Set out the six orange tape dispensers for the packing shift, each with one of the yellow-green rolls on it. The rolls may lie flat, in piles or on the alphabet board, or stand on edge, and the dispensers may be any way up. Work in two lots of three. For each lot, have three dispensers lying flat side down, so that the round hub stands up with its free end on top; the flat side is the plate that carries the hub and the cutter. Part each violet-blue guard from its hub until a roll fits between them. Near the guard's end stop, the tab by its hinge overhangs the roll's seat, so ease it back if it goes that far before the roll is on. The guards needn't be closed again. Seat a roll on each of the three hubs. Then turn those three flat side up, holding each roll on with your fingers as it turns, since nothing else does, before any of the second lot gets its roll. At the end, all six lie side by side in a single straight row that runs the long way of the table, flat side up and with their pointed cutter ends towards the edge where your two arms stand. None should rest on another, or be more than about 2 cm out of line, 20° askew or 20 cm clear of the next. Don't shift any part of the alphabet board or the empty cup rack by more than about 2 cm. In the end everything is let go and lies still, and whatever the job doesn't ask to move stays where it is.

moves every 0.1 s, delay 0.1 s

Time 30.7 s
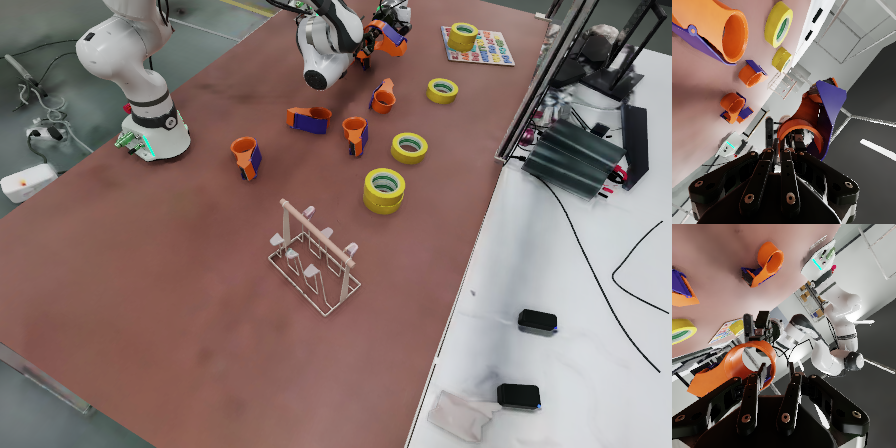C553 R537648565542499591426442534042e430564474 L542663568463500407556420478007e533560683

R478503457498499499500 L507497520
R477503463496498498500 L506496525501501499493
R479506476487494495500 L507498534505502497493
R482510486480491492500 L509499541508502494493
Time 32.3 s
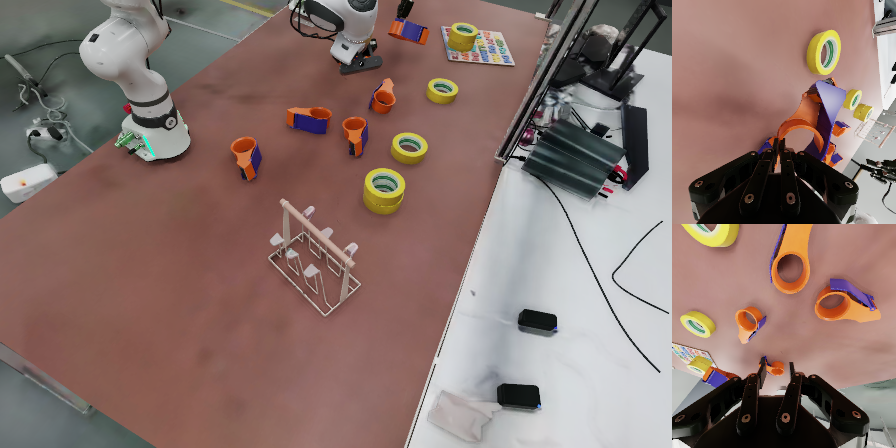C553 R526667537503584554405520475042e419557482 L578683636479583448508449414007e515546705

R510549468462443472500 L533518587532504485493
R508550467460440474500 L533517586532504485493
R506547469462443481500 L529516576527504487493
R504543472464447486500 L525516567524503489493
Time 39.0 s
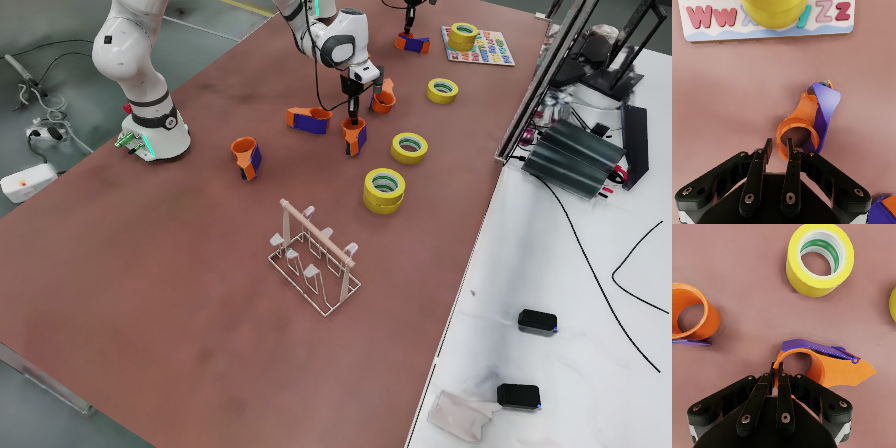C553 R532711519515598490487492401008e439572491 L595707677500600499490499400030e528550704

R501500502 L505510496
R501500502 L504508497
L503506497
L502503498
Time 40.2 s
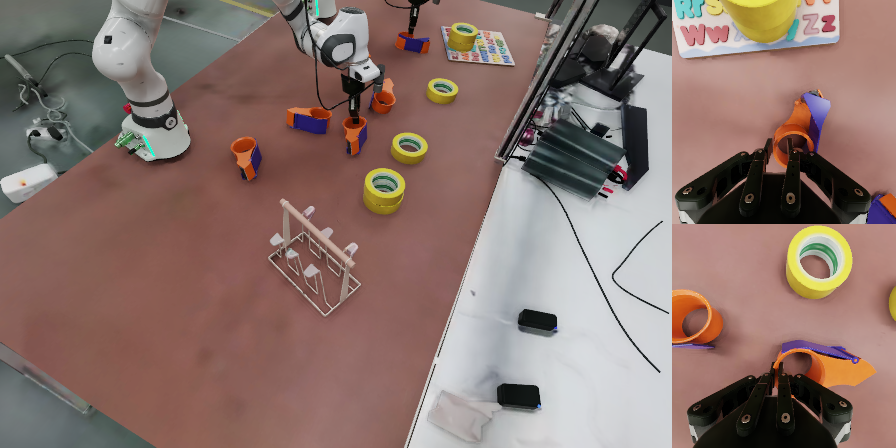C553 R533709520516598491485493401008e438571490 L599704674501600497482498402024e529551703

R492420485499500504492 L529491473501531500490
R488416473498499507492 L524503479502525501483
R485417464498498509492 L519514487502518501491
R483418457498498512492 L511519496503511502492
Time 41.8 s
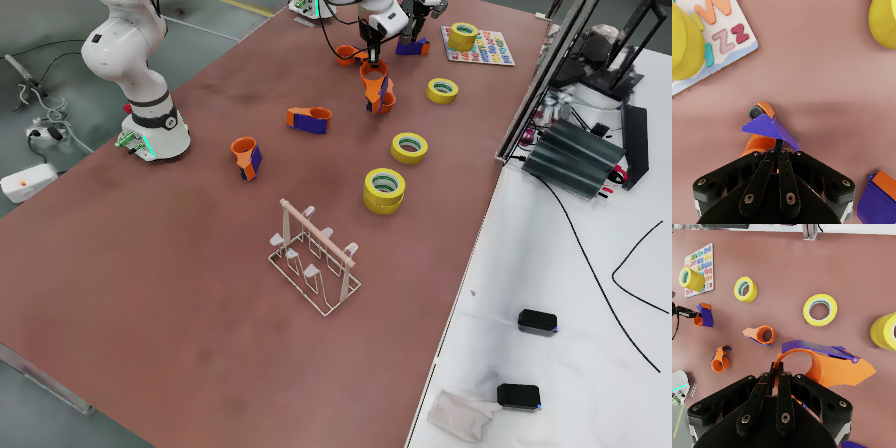C553 R541653516520591535495537407008e417555482 L598708653498600496450496414000e534555697

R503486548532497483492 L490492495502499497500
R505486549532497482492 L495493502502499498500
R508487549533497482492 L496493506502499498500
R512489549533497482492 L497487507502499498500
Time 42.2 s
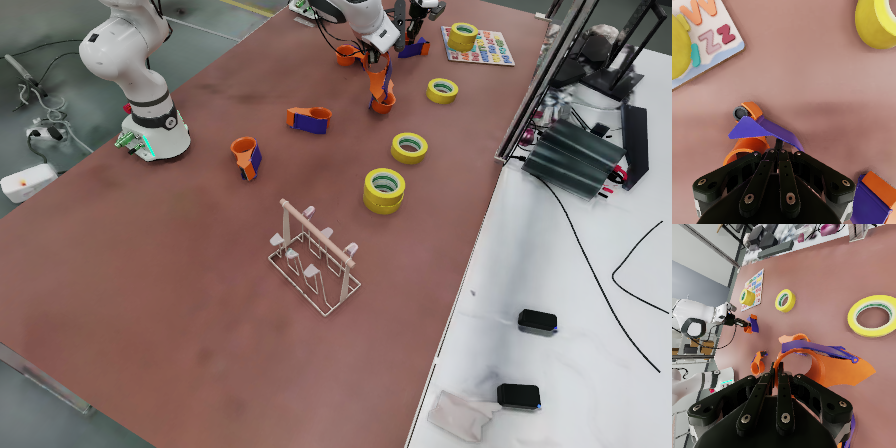C553 R543651531532570564506566425008e417556480 L596708648498600496450496414000e533555695

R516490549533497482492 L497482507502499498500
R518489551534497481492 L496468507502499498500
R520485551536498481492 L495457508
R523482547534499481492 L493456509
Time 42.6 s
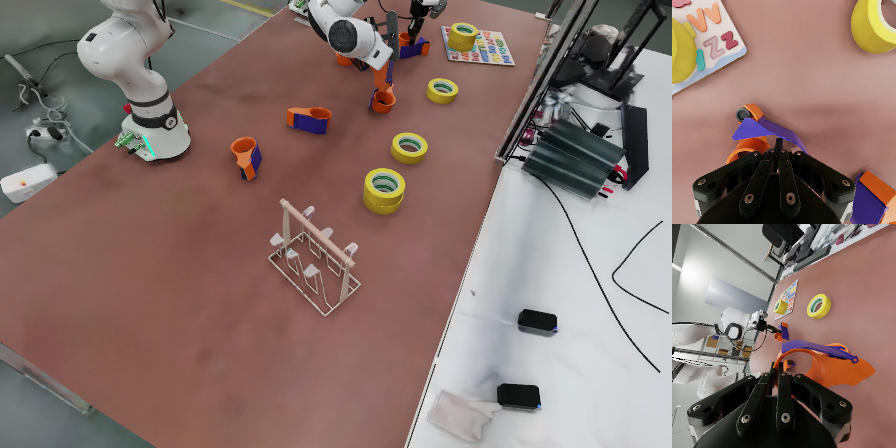C553 R545651545539540583520584450008e424560477 L597705648499600496449496414000e531554696

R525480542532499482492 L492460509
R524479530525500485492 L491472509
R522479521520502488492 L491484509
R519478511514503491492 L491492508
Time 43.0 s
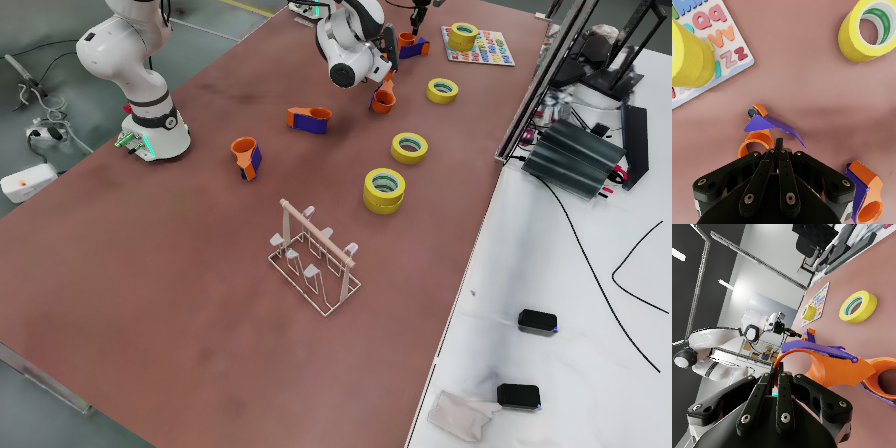C553 R549652557539512591532591474008e434568472 L597695648501600496449497414000e525550700

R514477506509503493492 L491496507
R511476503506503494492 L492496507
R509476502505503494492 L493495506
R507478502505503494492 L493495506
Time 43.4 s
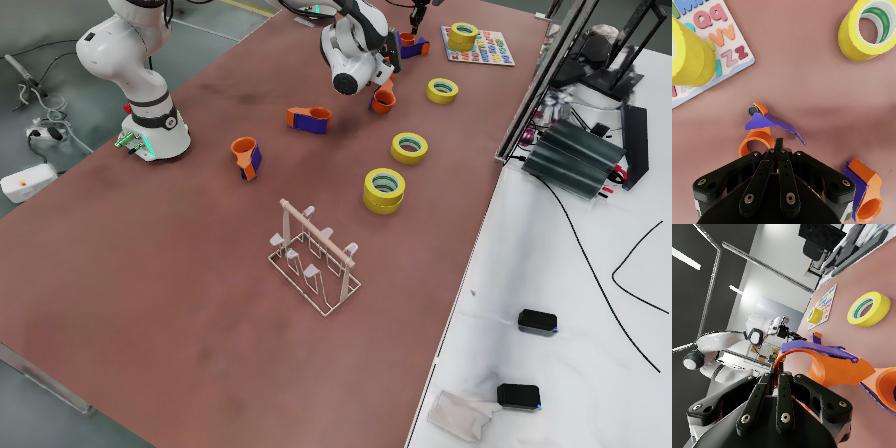C553 R551651559540506592534592479008e438572471 L597695649500600496449497414000e524550700

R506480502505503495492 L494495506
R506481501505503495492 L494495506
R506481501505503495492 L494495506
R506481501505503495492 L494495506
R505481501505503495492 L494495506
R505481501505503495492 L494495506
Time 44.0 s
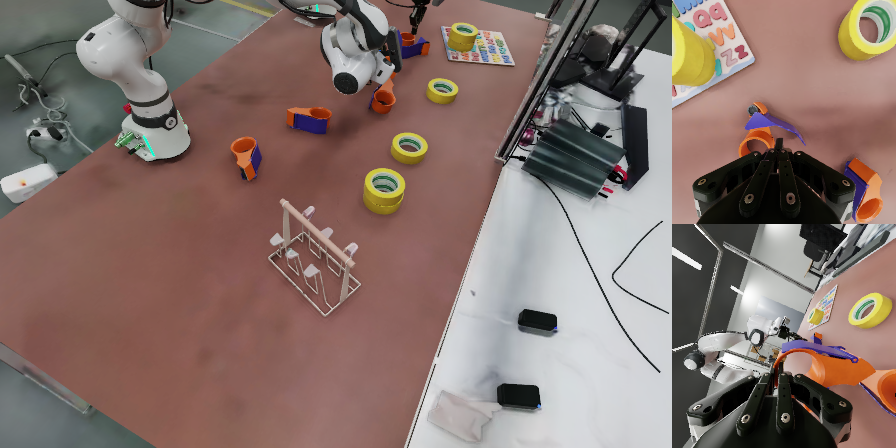C553 R551650559540505591535591480008e438572471 L596695649500600496449497414000e524549700

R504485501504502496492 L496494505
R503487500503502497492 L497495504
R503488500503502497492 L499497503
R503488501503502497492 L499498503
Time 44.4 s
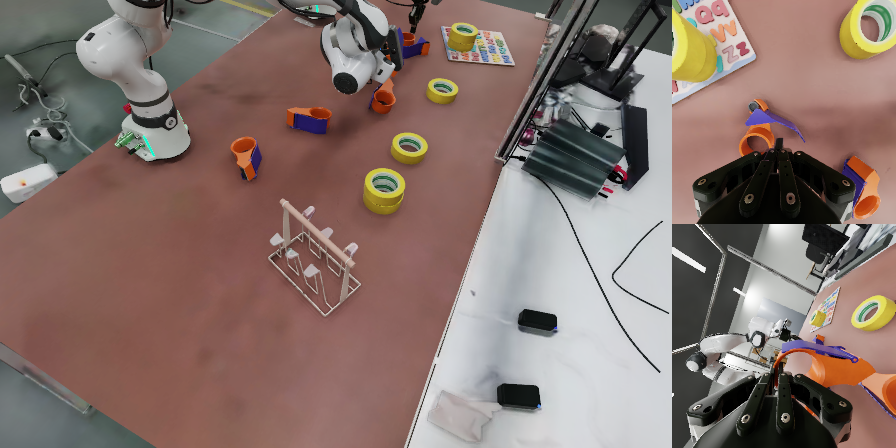C553 R552649559541504591536591480008e438572470 L595694650500600497450497413000e523549701

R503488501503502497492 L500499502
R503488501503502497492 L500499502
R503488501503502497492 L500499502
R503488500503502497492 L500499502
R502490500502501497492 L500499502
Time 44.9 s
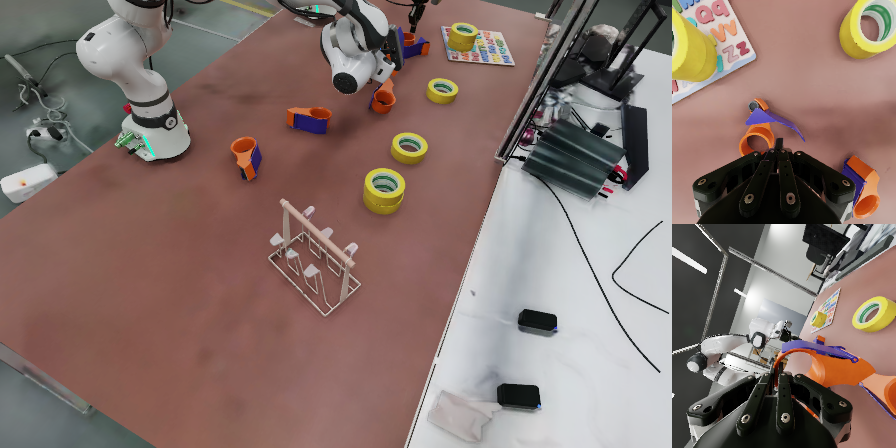C553 R552648559541502591536591481008e438572470 L595694650500600497450497413000e523549701

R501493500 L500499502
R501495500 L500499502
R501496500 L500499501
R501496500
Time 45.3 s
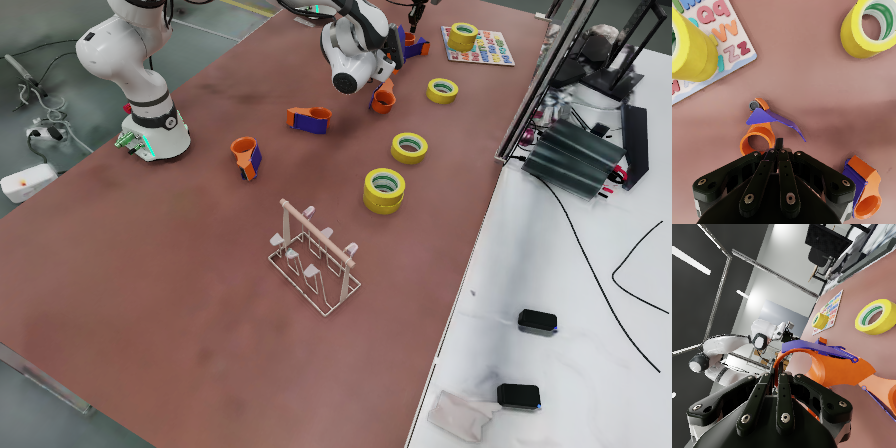C553 R553647559542501591538591482008e438572470 L595693650500600498450498413000e522549701

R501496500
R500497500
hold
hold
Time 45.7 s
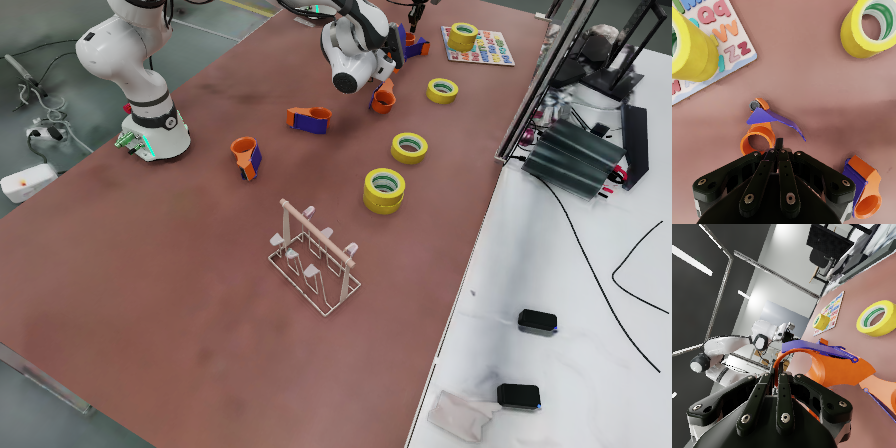C553 R553646560542500591538591482008e438572470 L595693650500600498450498413000e522549701

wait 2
L502500496
L503500491
L507500477
L511500465
L514507459
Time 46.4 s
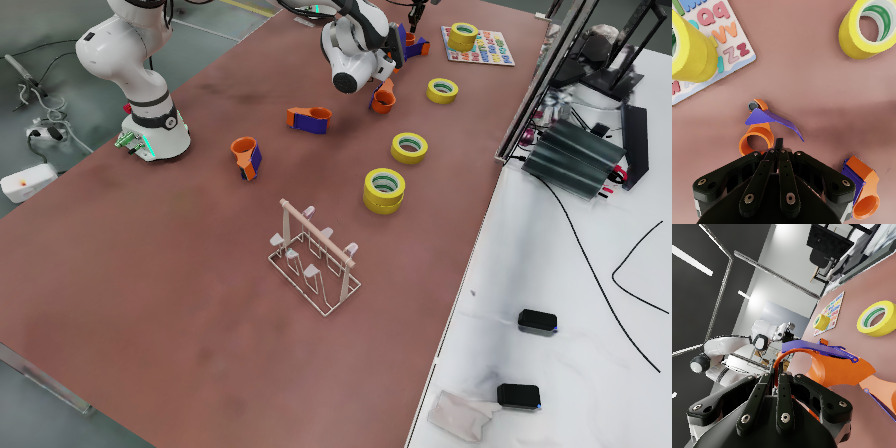C553 R553646560542500591538591482008e438572470 L595692648501600498450498413000e522549700

L514516457
L512531467
L510542477
L509546485
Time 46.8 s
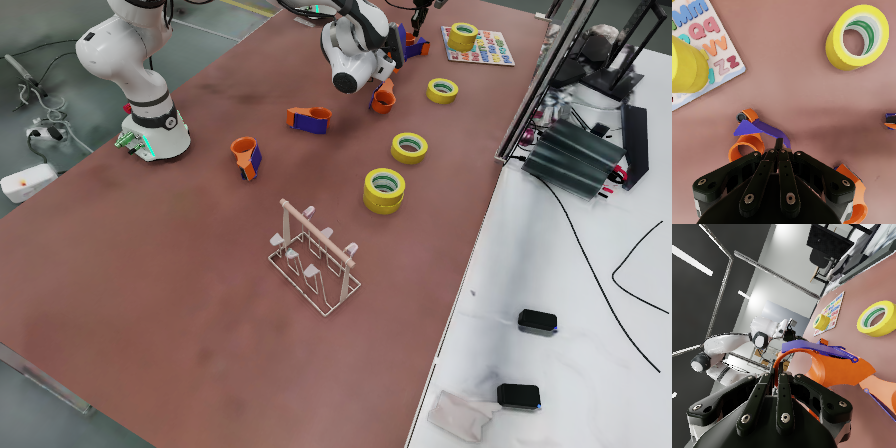C553 R553646560542500591538591482008e438572470 L597694639501600498450499413000e526551697

L509546489
L509538490
L509530491
L510519492
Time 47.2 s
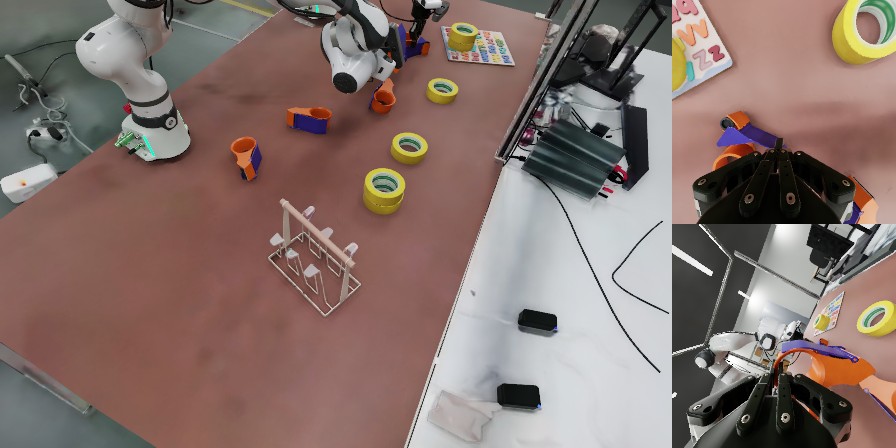C553 R553646560542500591538591482008e438572470 L596704638499600498450498413000e533555693

L510513493
L503509498
L496508503
L491508509
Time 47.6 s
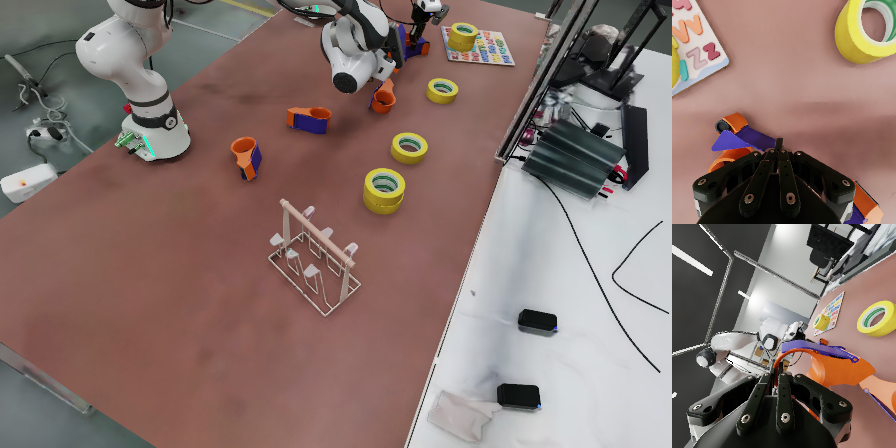C553 R553646560542500591538591482008e438572470 L597706638499600498450498413000e535556692

L487508515
L490505513
L495502509
L500500504
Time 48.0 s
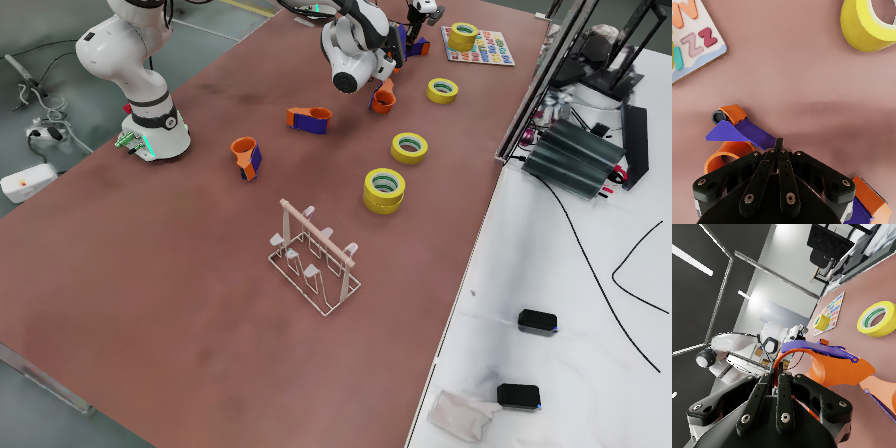C553 R553646560542500591538591482008e438572470 L593708641499600499450498413000e534556693

L502499501
L503495501
L503490501
L502477501
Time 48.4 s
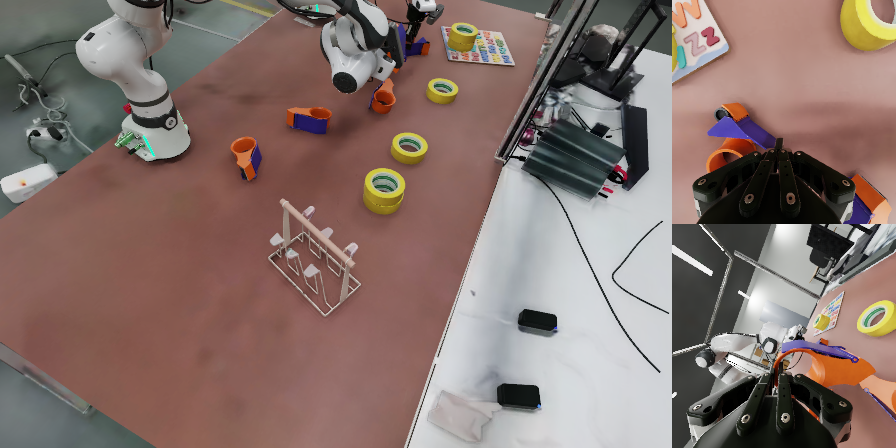C553 R553646560542500591538591482008e437572470 L593707641499600498450498413000e533555693

L501466502
L499465502
L498469502
L496481501
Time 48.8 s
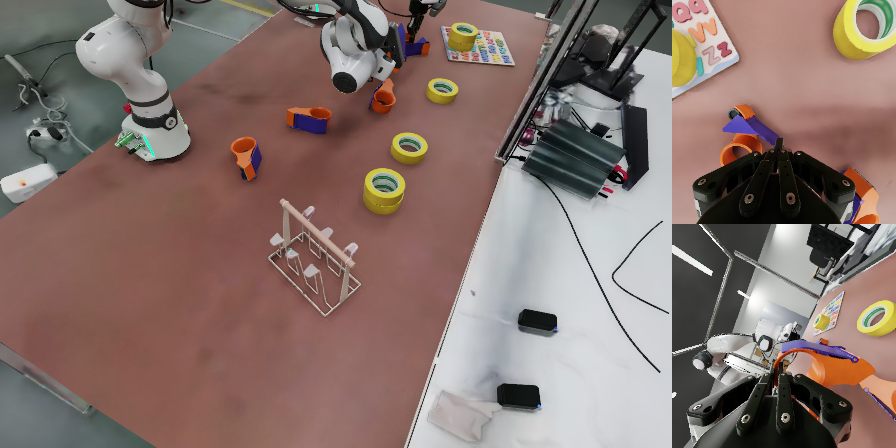C553 R553646560542500591538591482008e437572470 L594699641501600499450500413000e528552696

L495493500
L495501499
L496504498
L497504497
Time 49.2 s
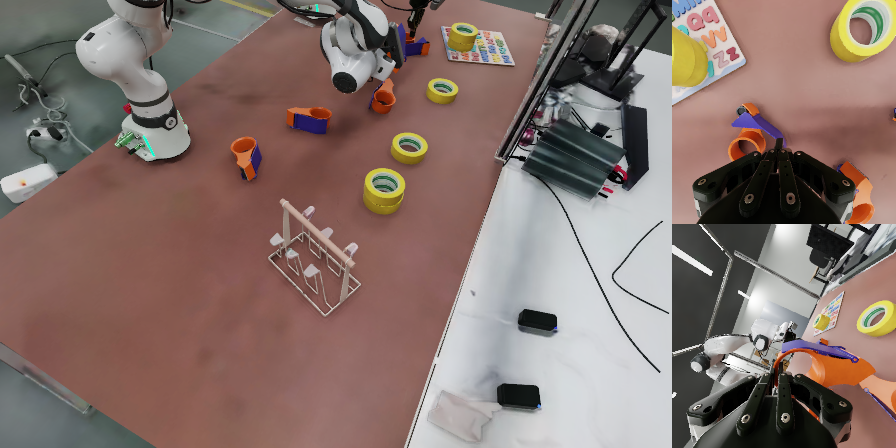C553 R553646560542500591538591482008e437572470 L594695642502600499450500413000e524550698

L498503496
L499503495
L499502496
L500502497
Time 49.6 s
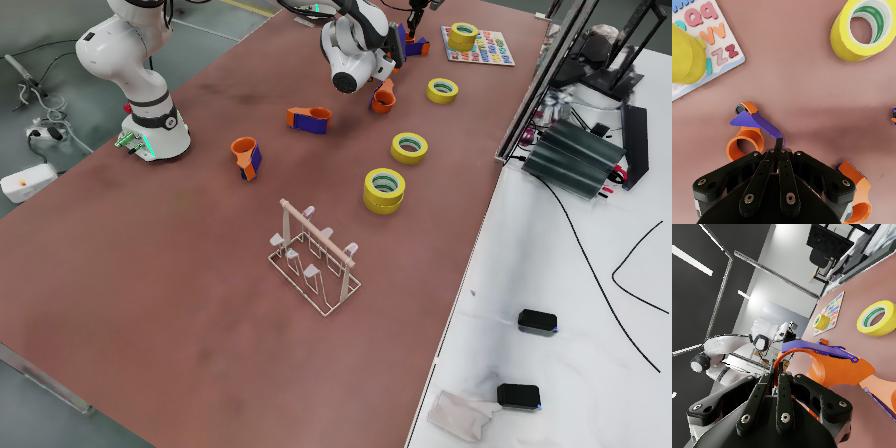C553 R553646560542500591538591482008e437572470 L593695642501600499451499413000e524550698

L500502497
L500503497
L501502497
L501502497
